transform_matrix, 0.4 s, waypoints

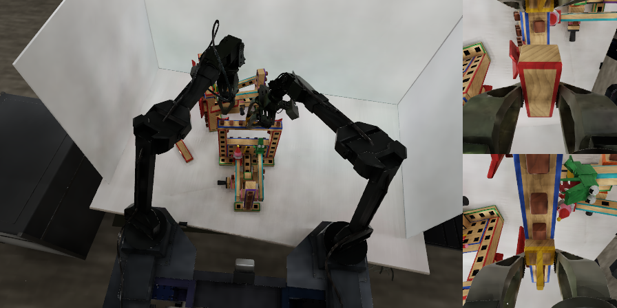R 372 4 239, -3 47 -88, -100 -4 1, 30. L 381 86 292, -20 8 -98, -98 -2 20, 31. Camera -197 31 996, 50 3 -87, 7 -100 1
right matrix: 0.026 -0.999 -0.030 0.372 -0.881 -0.037 0.471 0.004 -0.472 0.014 -0.882 0.239; gripper: 0.030
left matrix: -0.002 -0.980 -0.201 0.381 -0.996 -0.015 0.085 0.086 -0.086 0.200 -0.976 0.292; gripper: 0.031

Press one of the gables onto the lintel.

right matrix: 0.012 -0.999 -0.047 0.370 -0.885 -0.033 0.465 0.005 -0.466 0.036 -0.884 0.230; gripper: 0.000
left matrix: 0.009 -0.983 -0.183 0.378 -0.996 -0.026 0.089 0.082 -0.093 0.181 -0.979 0.290; gripper: 0.000
